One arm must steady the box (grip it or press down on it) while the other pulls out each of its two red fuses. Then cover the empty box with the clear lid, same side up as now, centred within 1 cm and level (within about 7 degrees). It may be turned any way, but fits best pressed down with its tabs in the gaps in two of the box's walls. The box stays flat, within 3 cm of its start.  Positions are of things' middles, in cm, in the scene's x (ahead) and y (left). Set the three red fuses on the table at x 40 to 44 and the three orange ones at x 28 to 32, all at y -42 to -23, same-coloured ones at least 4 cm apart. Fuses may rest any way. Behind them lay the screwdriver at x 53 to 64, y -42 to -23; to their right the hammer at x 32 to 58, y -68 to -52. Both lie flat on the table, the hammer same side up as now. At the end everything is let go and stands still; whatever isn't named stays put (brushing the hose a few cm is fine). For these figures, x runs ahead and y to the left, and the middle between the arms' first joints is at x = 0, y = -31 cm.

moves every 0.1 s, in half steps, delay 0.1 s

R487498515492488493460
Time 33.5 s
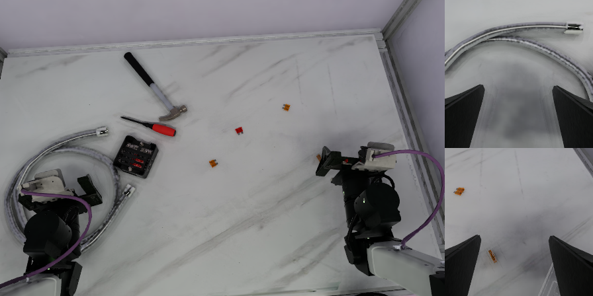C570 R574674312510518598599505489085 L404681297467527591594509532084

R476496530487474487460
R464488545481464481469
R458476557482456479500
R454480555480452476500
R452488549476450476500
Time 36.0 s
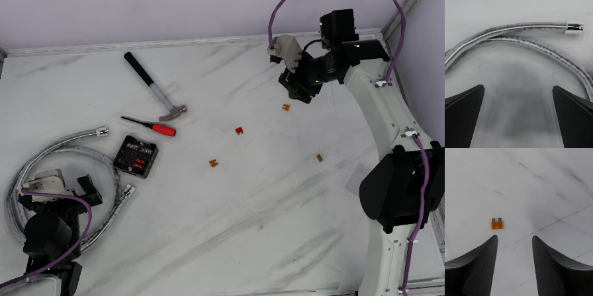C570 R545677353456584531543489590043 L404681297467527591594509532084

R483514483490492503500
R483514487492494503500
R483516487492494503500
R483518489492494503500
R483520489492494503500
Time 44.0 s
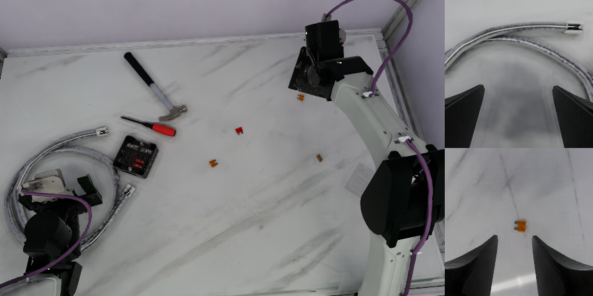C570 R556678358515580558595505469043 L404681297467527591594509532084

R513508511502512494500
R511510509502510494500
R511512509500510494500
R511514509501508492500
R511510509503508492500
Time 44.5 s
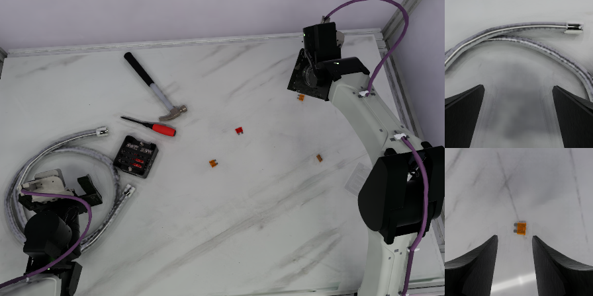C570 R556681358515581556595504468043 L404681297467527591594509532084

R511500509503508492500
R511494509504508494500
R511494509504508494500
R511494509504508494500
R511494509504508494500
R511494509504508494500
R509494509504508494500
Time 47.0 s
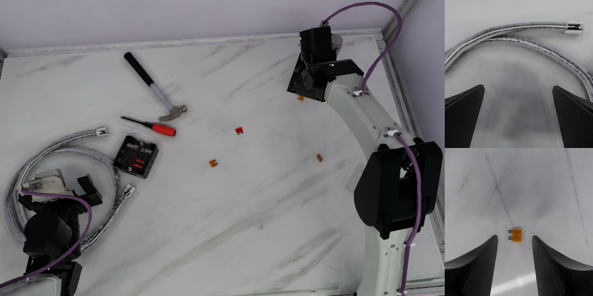C570 R557686359520581554593501464043 L404681297467527591594509532084

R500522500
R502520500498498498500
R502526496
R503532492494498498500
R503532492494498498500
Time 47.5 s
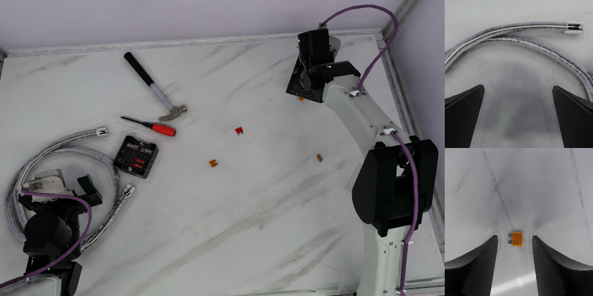C570 R557688359520582554593500464043 L404681297467527591594509532084

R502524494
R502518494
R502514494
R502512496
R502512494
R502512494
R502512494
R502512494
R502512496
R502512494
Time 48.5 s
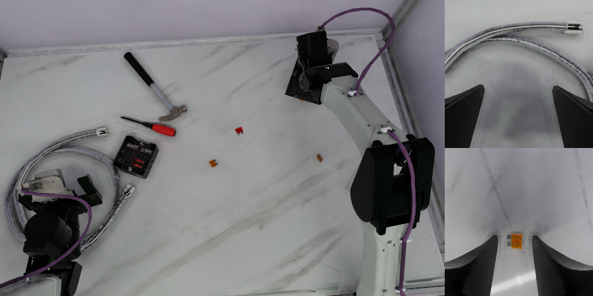C570 R557689359521582554593500464043 L404681297467527591594509532084

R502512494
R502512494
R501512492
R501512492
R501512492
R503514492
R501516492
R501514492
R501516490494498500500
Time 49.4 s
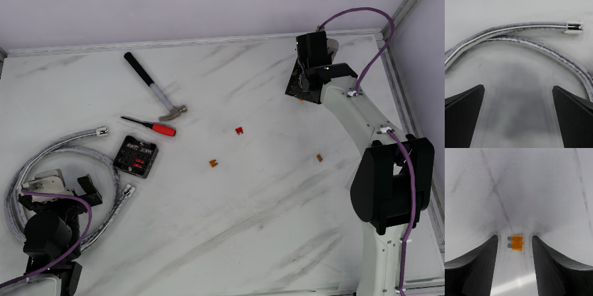C570 R557689360521581554593500464043 L404681297467527591594509532084

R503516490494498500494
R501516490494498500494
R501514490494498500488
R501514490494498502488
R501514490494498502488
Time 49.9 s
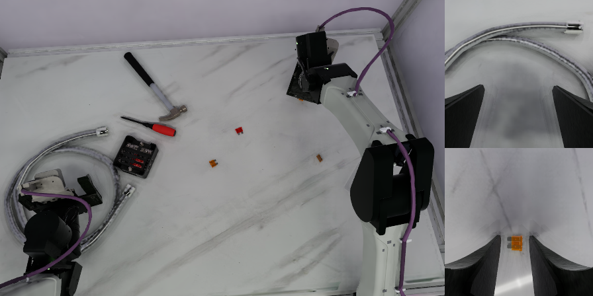C570 R558689360521581554593499464030 L404681297467527591594509532084

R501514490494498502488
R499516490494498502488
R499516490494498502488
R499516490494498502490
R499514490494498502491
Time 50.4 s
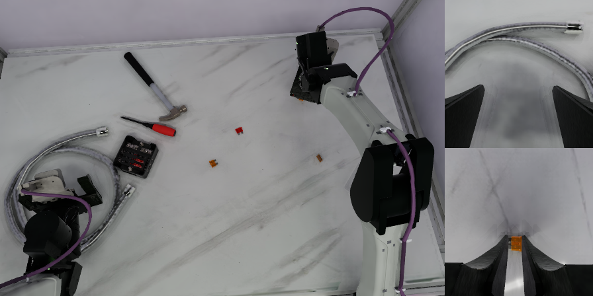C570 R558689360522581554593499464017 L404681297467527591594509532084

R499514490494498502494
R499516490494498502504
R499514490494498502500
R499516490494498502500
R499516490494498502500
R499514490494498502500
R499514490494498502500
R499516490494498502500
R499516490494498502500
R499514490494498502500
R499514490494498502500
R499514490494498502500
R499516490494498502500
R499516490494498502500
R499514490494498502500
R499478492502498504500
R498442496508498505500
R496408500516498505500
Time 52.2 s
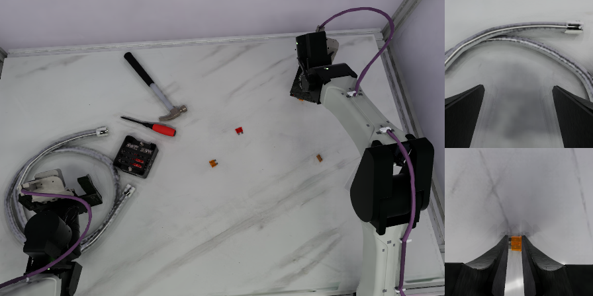C570 R558689359522581555593499464017 L404681297467527591594509532084

R496372502521498508500
R479352482527498510500
R463344461529498512500
R449380438523498512500
R437414435519498511500
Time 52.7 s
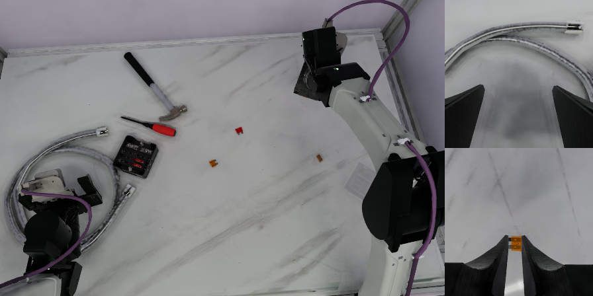C570 R555674353519577561594504466017 L404681297467527591594509532084

R441446433515500511500
R463464455511504509500
R469462458511506509500
R467450457515508509500
R458450441515508511500
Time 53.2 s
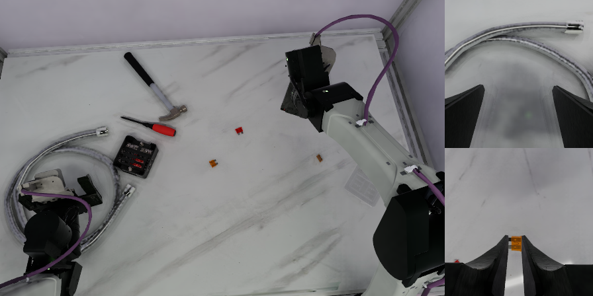C570 R546675341516578560594506468017 L404681297467527591594509532084

R465444457517506509500
R463444459517506511500
R465452457515508511500
R461462439513508511500
R465460453511506509500
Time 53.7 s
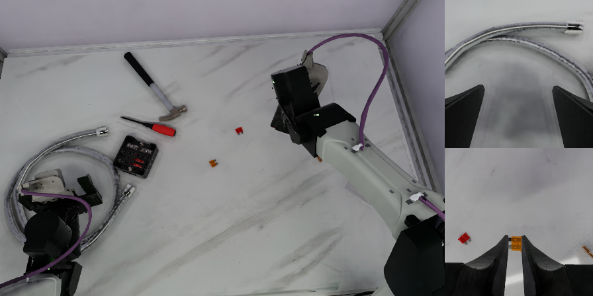C570 R537673328513578561594509468017 L404681297467527591594509532084

R465458453513506509500
R467458453513508509500
R465466435509510509500
R470466452509508509500
R472466448509508509500
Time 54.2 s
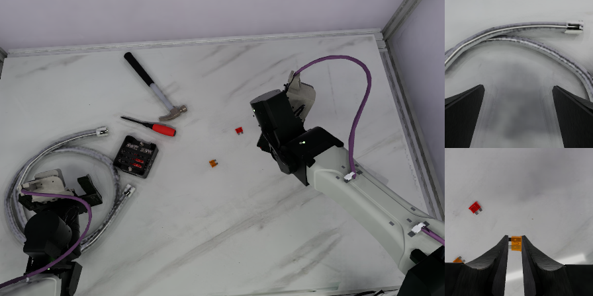C570 R527671317509577563594513470017 L404681297467527591594509532084

R476472442507510509500
R472476426506510506500
R474472442506506506500
R476478442504508506500
R482486440502510504500
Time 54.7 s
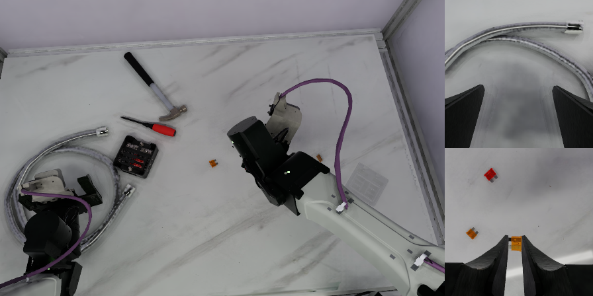C570 R519670306506576564594517470017 L404681297467527591594509532084

R477494428502510502500
R481518432496508496500
R496536450493510491500
R514540475491512487500
R523552486489510483500
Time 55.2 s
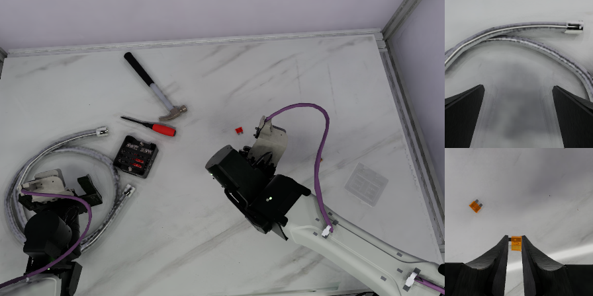C570 R514675296508578562594516468017 L404681297467527591594509532084

R523554488487508481500
R521544490489506483500
R519534491493504485500
R517522493495504488500
R514514495497504490500
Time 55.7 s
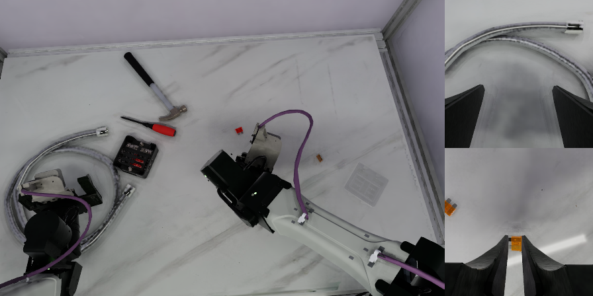C570 R516684294515582556594506466017 L404681297467527591594509532084

R514514495497504490500
R514514495497504490500
R516512495497504490500
R514512495497504490500
R514506495497504492500
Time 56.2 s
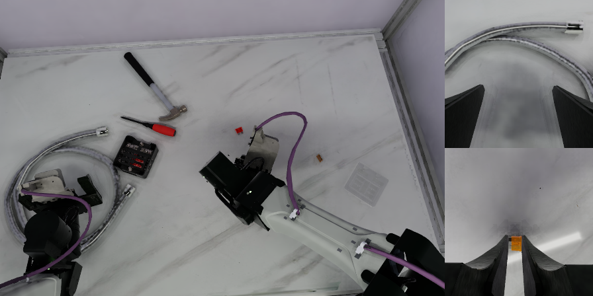C570 R516688293518583553594502466017 L404681297467527591594509532084

R514500497499504492500
R512494497500502494500
R510492499500502494500
R510492499
R510492499500504494500
R510492499500504494500
R510492499
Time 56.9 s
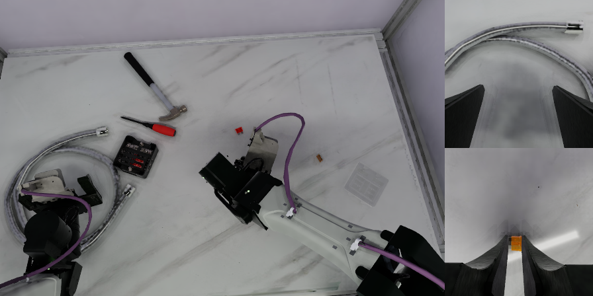C570 R517689293519583552594500466017 L404681297467527591594509532084

R510490501
R508490501
R506490500
R504490502
R504490502
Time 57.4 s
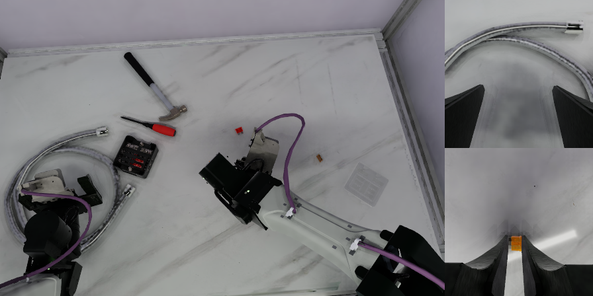C570 R518689292521583552594498465017 L404681297467527591594509532084

R504490504
R502490504
R502490504
R502490504
R502490504
R502490504502502498518
R502492504502500500518
R502494502502500500515
R502496500
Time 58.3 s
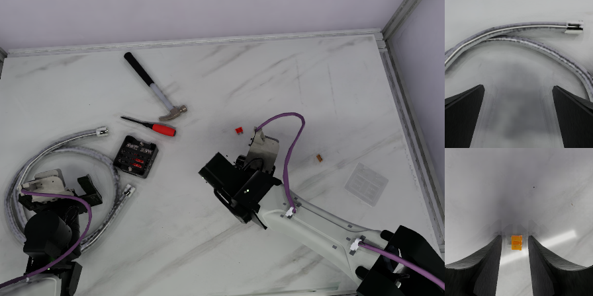C570 R518689293521583552594498465034 L404681297467527591594509532084

R502496500
R502496500
R502496500
R500466504508500507500
R498438506513500513500
R493410508519500519500
R493390508524500526500
R501390508522502526500
R509400509520506524500
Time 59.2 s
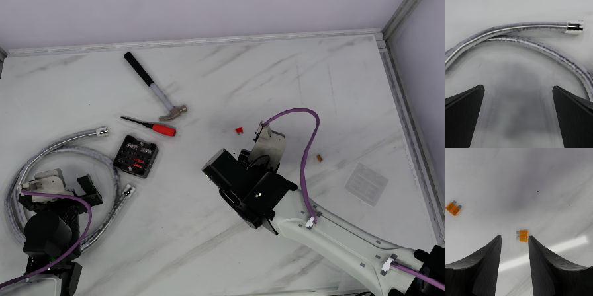C570 R516675295512578561593513465034 L404681297467527591594509532084

R539432517511518519508
R568456527505530516508
R566476525499530512506
R574488526495534512500
R573496522493534512500
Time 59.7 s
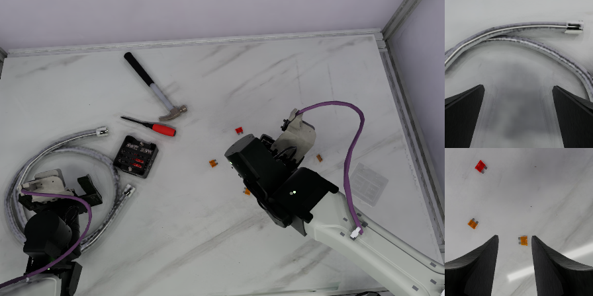C570 R525666299516576563585521453041 L404681297467527591594509532084

R559496519493528512500
R566494523493532514500
R566494523493532515500
R553492520493528515500
R558492524493530515500
